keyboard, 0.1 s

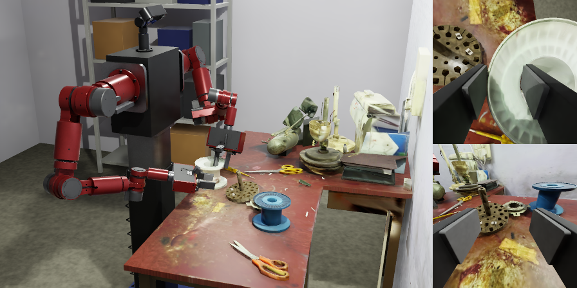R -22 759 1662, 98 19 11, 10 6 -99, 56. L 19 759 1834, -20 91 -37, -89 -1 46, 37. Camera 860, 0 34 94, 100 0 0

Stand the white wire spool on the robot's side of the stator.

R> x1 L> x4
